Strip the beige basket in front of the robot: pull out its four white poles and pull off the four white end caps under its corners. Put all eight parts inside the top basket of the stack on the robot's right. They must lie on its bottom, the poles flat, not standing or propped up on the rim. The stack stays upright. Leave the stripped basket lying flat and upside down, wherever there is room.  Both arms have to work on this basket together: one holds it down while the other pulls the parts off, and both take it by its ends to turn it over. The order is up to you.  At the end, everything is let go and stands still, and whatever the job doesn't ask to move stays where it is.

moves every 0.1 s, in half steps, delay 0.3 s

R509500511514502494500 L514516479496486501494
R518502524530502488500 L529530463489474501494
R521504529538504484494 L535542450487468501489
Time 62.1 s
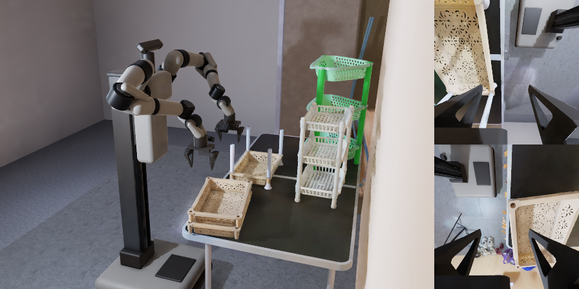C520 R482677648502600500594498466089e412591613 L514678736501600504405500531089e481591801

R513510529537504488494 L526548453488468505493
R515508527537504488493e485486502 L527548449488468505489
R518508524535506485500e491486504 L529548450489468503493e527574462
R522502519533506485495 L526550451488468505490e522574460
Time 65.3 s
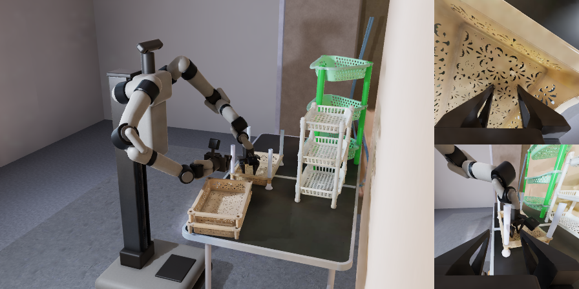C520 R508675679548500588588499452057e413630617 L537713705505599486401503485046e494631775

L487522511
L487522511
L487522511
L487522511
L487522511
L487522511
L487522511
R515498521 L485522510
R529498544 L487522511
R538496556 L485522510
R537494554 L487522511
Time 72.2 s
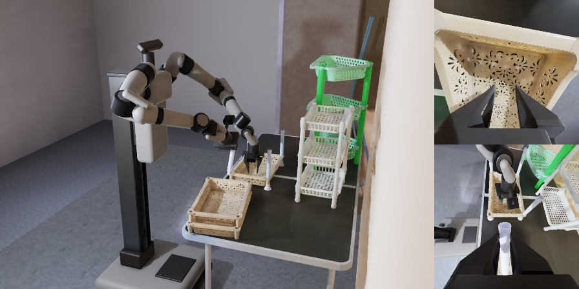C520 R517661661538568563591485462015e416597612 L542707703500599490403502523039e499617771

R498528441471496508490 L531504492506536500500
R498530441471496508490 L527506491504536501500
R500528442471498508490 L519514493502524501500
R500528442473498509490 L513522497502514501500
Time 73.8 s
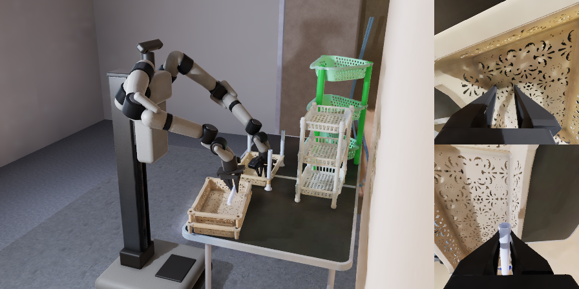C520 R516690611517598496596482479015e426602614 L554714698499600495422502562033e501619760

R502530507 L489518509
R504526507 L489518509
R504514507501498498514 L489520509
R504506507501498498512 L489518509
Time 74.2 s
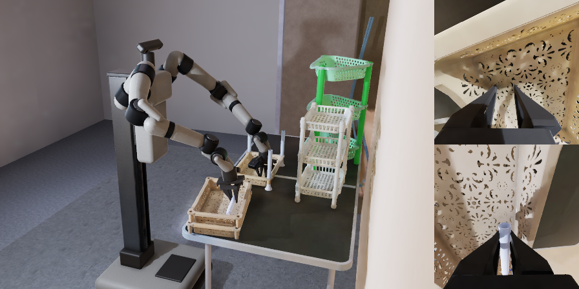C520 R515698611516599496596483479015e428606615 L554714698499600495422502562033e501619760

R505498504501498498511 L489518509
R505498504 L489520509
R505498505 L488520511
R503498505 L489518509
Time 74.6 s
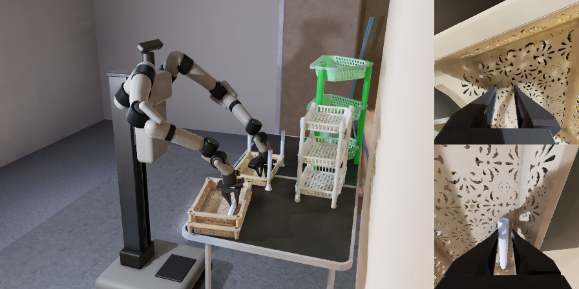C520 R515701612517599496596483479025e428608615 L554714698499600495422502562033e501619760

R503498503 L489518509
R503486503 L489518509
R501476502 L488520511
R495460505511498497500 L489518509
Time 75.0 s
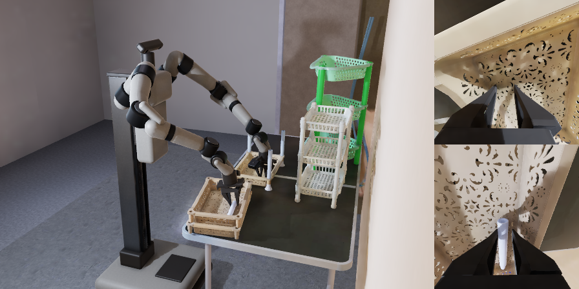C520 R516701612517599496596483479026e428608615 L554714698499600495422502562033e501619760

R490448506520496495500 L489518509
R483442501526496495500 L489518509
R482438503530496496500 L488518511
R487460503519498497500 L488520511
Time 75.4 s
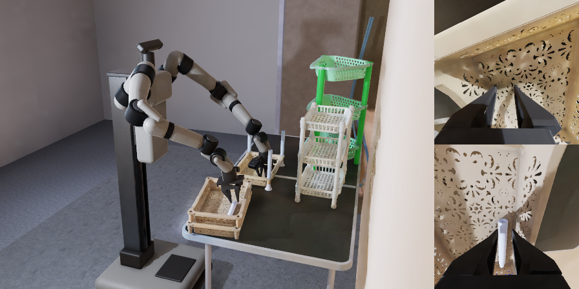C520 R515697614519598502596482480026e426606614 L554714698499600495422502562033e501619760

R489468501517498499500 L489518509
R488466511519496497500 L490518507
R490462507519498497500 L489518509
R487480496511500499500 L488520511
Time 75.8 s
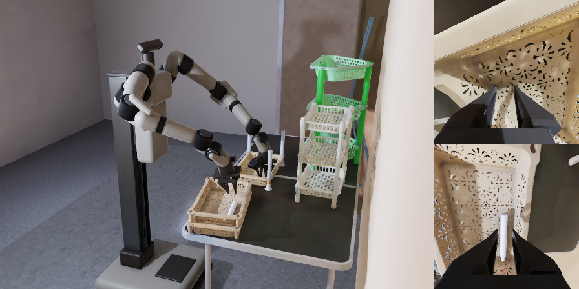C520 R513688614522596518596482480026e420601613 L554714698499600495422502562033e501619760

R491484502511498499500 L489520509
R492484506513498499500 L489518509
R491484502512500501500 L489518509
R491488495508500502500 L489518509
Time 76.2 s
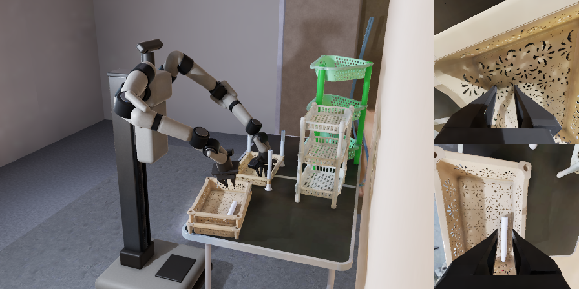C520 R512682616524593528596481480026e418598612 L554714698499600495422502562033e501619760

R490490499508500502500 L488520511
R491490502508500500500 L488518511
R492490500506500500500 L489518509
R492490498506500500500 L490518507
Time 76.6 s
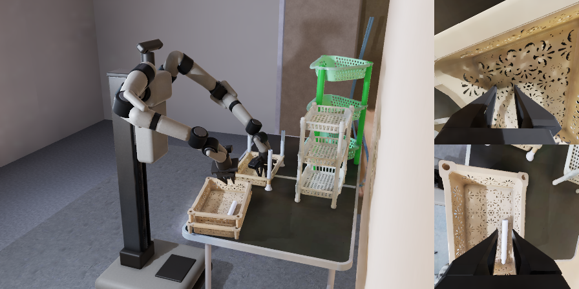C520 R512679617525591535596481480026e417598612 L554714698499600495422502562033e501619760

R494492498506500502500 L489518509
R494496498 L488518511
R496498499 L489518509
L489518509
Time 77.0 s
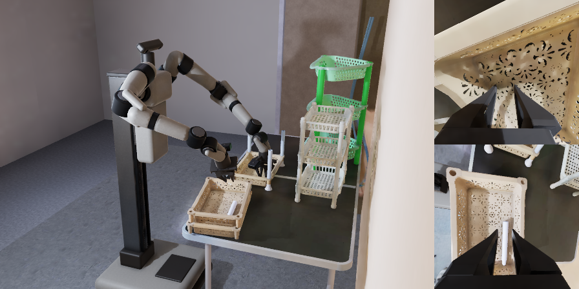C520 R511677618525589538596481480026e416597612 L554714698499600495422502562033e501619760

L489518509
L489520509
L489518509
L488518511
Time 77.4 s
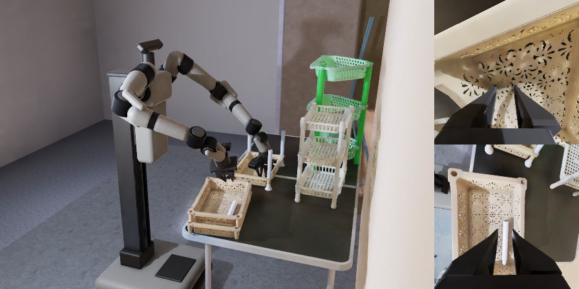C520 R511677617525589539596482480026e416597612 L554714698499600495422502562033e501619760

L489520509
L489518509
L489518509
L489520509
L489518509
L488518511
R519500522516502496500 L489518509
R537500544531506492500 L489518509
R547502561540506491507 L489518509
R547506569540504491507 L489518509
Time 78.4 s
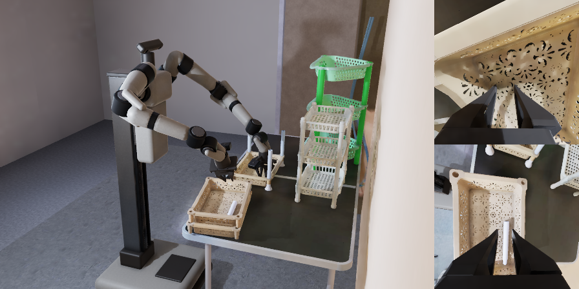C520 R511676618525588541596482479026e416598612 L554714698499600495422502562033e501619760

R549504564540504491508 L489518509
R549502564540504491505 L489518509
R547502563540504492507 L489520509
R546502565540504492505 L489520509
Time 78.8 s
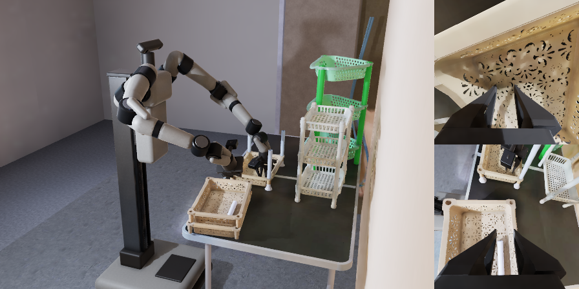C520 R520676627533573560594482470032e421606612 L554714698499600495422502562033e501619760

R549500564540506491506 L488520511
R549502564540506491500 L488518511
R546502565540504491506 L488518511
R546500565540504491505 L489518509
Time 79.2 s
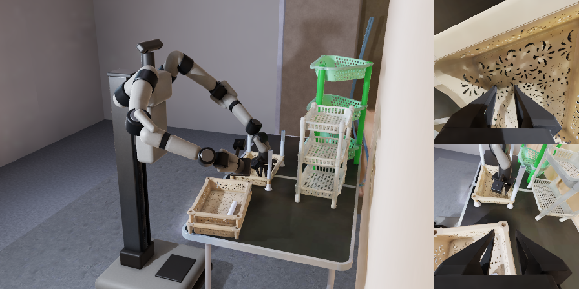C520 R530675639541549577591487460039e428618616 L554714698499600495422502562033e501619760

R545498563536504491507 L488518507
R537500554531504492505 L488518507
R529498544525504493500 L489518509
R518498526516502496500 L489518509
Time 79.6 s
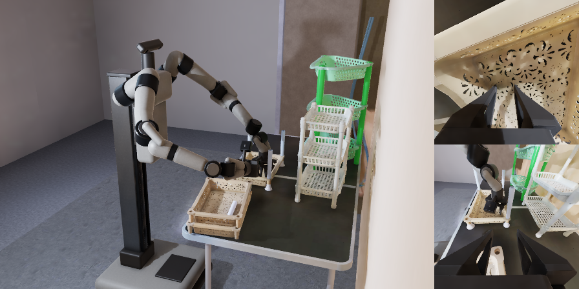C520 R538675649546528584589492455045e433629620 L554714698499600495422502562033e501619760

R515498521511500497500 L489520509
R518494518512502495500 L489520509
R517496521514502496500 L488518511
R512500524511500497500 L488518511
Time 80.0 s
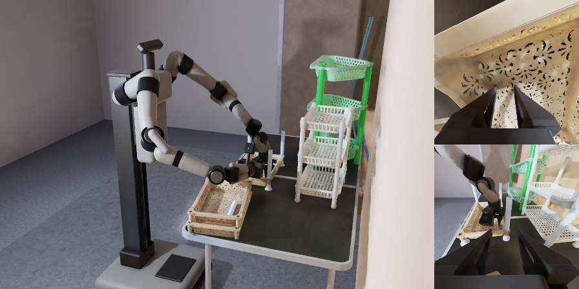C520 R543675656548514587588496452048e437636625 L554714698499600495422502562033e501619760

R510500517509500498500 L489518509
R511496512507500498500 L488518507
R511496512507500498500 L489518509
R511496513507502498500 L489520509
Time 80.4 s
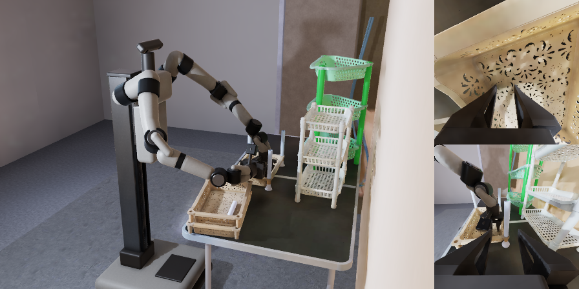C520 R546675658549506587587498451048e439639628 L554714698499600495422502562033e501619760

R508498515507502498500 L489520509
R506498510 L488518511
R505498505 L488518511
R503498503 L489518509
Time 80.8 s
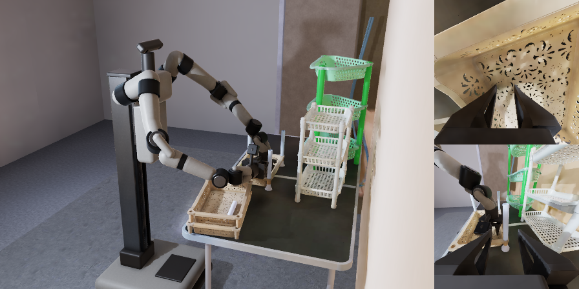C520 R547675660550502587587499450048e441640630 L554714698499600495422502562033e501619760

R503498503 L489518509
R503496503 L490518507
R503496503 L489518509
R503498503 L489518509
L488518511
L489518509
L489518509
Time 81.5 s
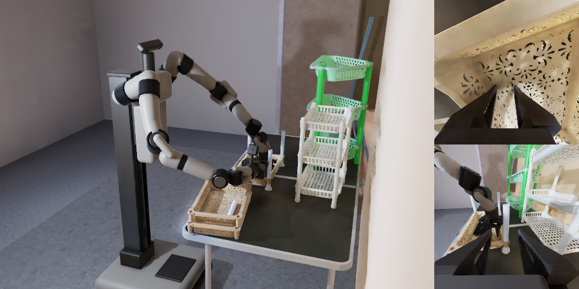C520 R548675661550501587587499450048e441641631 L554714698499600495422502562033e501619760

L489518509
L489518509
L489518509
L489518509
R514500523 L489518509
R530500548 L489518509
R538500565 L489518509
R539498569 L489518509
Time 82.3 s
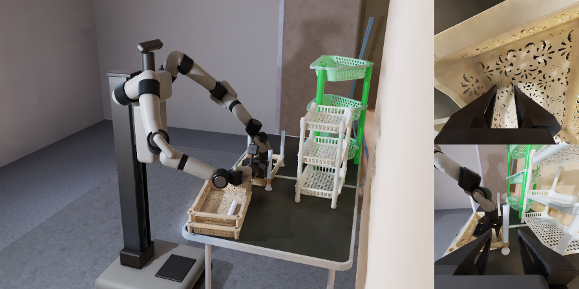C520 R548674661551500586586499449048e442641632 L554714698499600495422502562033e501619760

R532500555 L488518511
R526500547 L488520511
R522502541 L489518509
R519502536 L490518507
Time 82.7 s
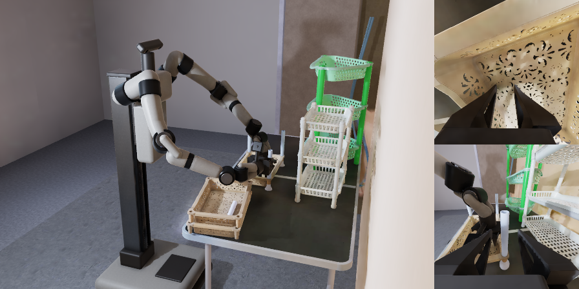C520 R555674672551499586586499449048e447642637 L554714698499600495422502562033e501619760

R512500524 L489518509
R505500512499498502460 L488520511
R501502504499498502460 L489520509
R498506499499498502465 L489518509
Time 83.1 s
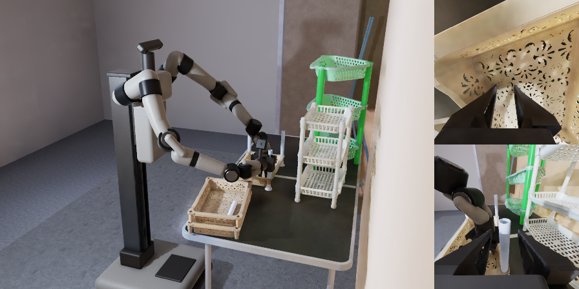C520 R559674679551499586586499449048e450643641 L554714698499600495422502562033e501619760

R499502502499498502485 L488518511
R498504501499498502486 L488520511
R498504501499500502486 L487518509
L487518509
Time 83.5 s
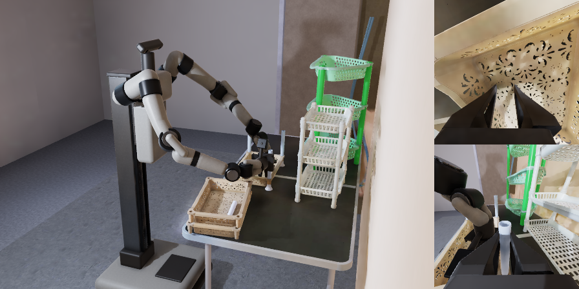C520 R560674680551499586586499449015e451643641 L554714698499600495422503562033e501619760

R499496502 L488518511
R498490501 L489518509
R498486501 L489518509
R498482499 L488518511
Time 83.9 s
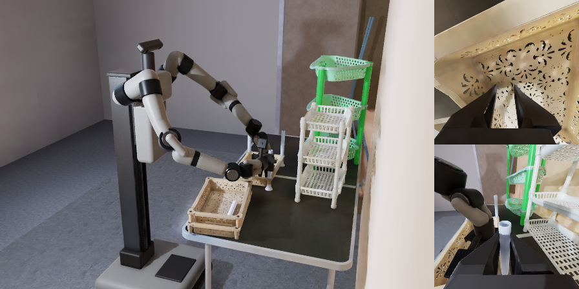C520 R560674680551499586586500449015e451643641 L554714698499600495422503562033e501619760

R499476502 L488518513
R501472504 L488518511
R503466505 L490518512
R507460506502498494490 L490518514
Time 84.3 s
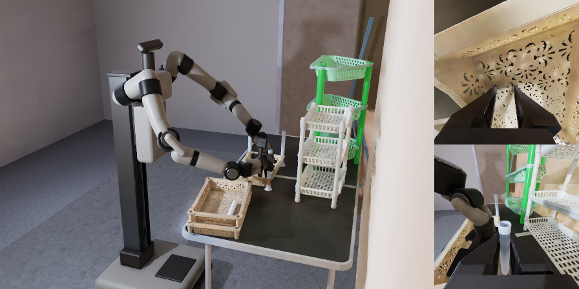C520 R559674679551501586586500449015e450642640 L554714698499600494422503562033e501619760

R507462506502498492490 L490518514
R509462507504498493490 L492518514
R508464508504498493490 L492518514
R508464508504498493490 L492518514
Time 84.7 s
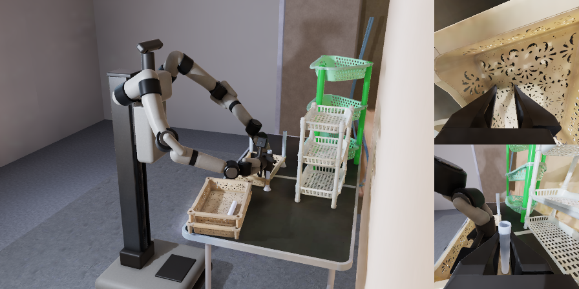C520 R558674679551504586586502449015e449642638 L553714697499600494422503563034e501619759

R508464508504498493490 L492518514
R508464508504498493490 L492518514
R508466508504498493490 L492518514
R506468508504498493490 L490520514
R506472510504498495490 L489520516
R504476509504498495490 L487522515
L488518513
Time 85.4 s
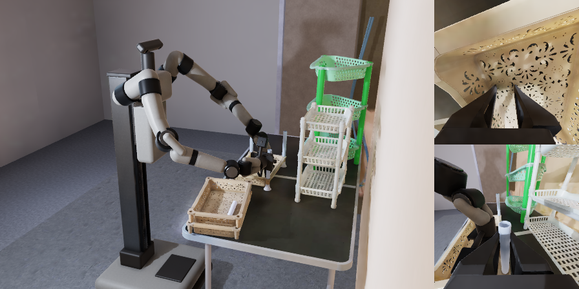C520 R558673678551503586586501449015e449641638 L554713697499600494422503562034e501619759

R492546483495504509490 L488518513
R489554480497504512490 L488518513
R493532490498502508490 L488518513
R498508499 L488518513
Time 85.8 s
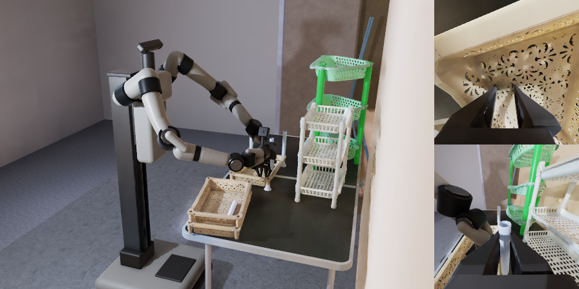C520 R561663682549496587587497451015e451640638 L554714698499600494422503562034e501619759

L488518513
L488518513
L488518513
R499476498498500499490 L492494508501498502500
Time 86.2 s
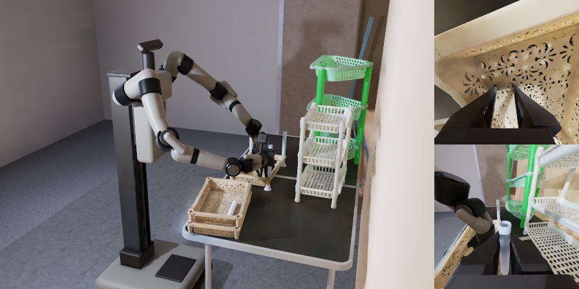C520 R560669680550499586586500450015e449641638 L554714698499600494422503562034e501619760

R497450497496500501490 L496472505497496503500
R488444482487500503490 L501448504491494504500
R483454466477498506490 L511430499487490501500
R472478451470496512490 L512422501482486499500
R468488445465496513490 L510424503477484500500
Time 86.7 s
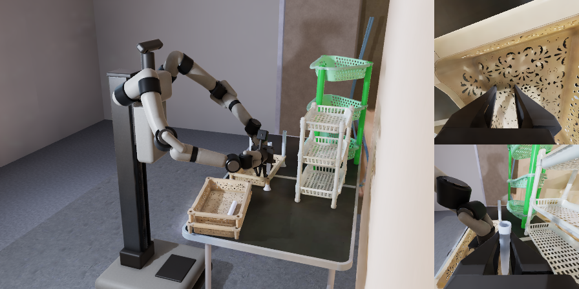C520 R558664680549502587587500451015e447638634 L552712698497600492421502562034e501618762

R465486447463496512490 L501436519475484501500
R465486447463496512490 L494446529475482501500
R465486447461496512490 L480460540475482501500
R465486448461494512490 L470472548477482502500
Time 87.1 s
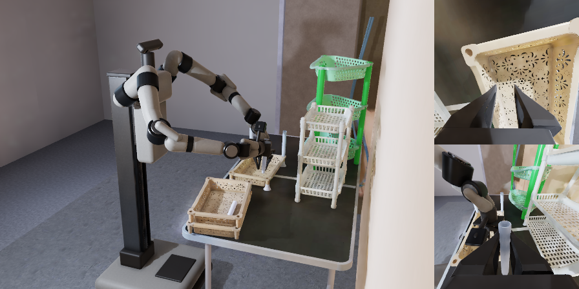C520 R552660672545524586589497454015e442627625 L551699697496598478417509554034e500612771

R464490450463494512490 L459484555476484504505
R462492450463494512490 L458486559476484504505
R460506449465494513490 L456488558476484504505
R460516449468494512490 L455488558474484503500
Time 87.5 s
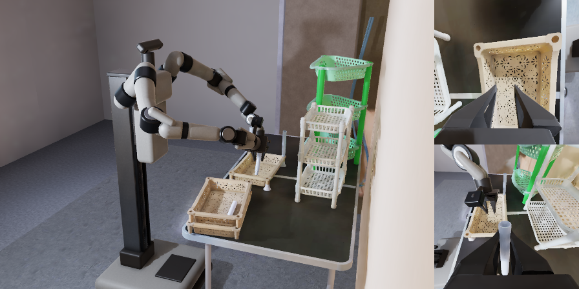C520 R545658662539549578591494458015e438613619 L546691703499592460411517542034e495607785

R458526449470494512490 L451488557474484503500
R456532450471494513490 L450490559476484504500
R458530449472494511490 L453488557476484504500
R458530449472494511490 L453486555474484503500
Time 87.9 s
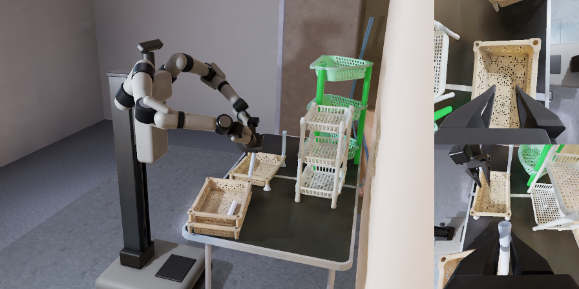C520 R537662651530571563593493464015e434604616 L537688714503581442406523527039e485601799

R458530449470494512490 L453488557476484504500
R458530449470496512490 L453488557476484504500
R460528451472494511490 L452484553474484503505
R460528449472494511490 L452486553474484503505
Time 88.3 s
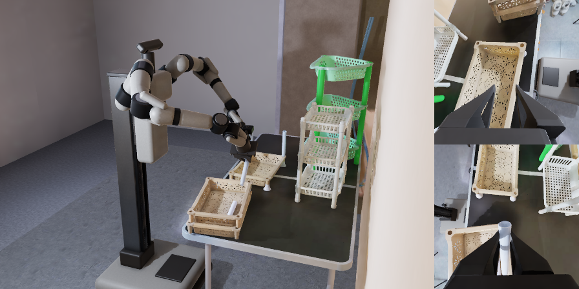C520 R529668642523583550595493468015e431600615 L529686723508571430404524514039e477596806

R458530449471496513490 L452486553476486504500
R458530451471496513490 L454486553476484504500
R460528451472494511490 L468490555476484504500
R460528449470494510490 L477496560476484504500
